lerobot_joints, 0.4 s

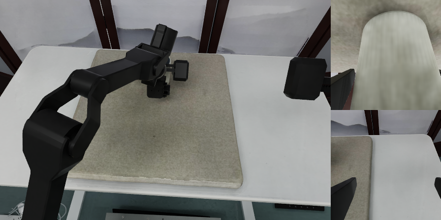R joints 0 69 75 -44 1 0, 354 -249 327, 79 -1 -62, -1 -100 1, 86. L joints -21 134 105 -19 -15 164, 579 78 97, 69 1 -72, -2 100 1, 85. Camera 51 16 609, 58 4 -81, 9 -100 1
{"right_j1.pos": 0.5, "right_j2.pos": 69.3, "right_j3.pos": 74.9, "right_j4.pos": -43.5, "right_j5.pos": 0.9, "right_j6.pos": 0.2, "right_grip.pos": 100, "left_j1.pos": -20.8, "left_j2.pos": 133.5, "left_j3.pos": 104.8, "left_j4.pos": -19.4, "left_j5.pos": -15.0, "left_j6.pos": 164.2, "left_grip.pos": 99}

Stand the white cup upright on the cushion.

{"right_j1.pos": 0.5, "right_j2.pos": 69.3, "right_j3.pos": 74.9, "right_j4.pos": -43.5, "right_j5.pos": 0.9, "right_j6.pos": 0.2, "right_grip.pos": 100, "left_j1.pos": -22.5, "left_j2.pos": 123.5, "left_j3.pos": 96.8, "left_j4.pos": -21.8, "left_j5.pos": -16.1, "left_j6.pos": 162.8, "left_grip.pos": 100}
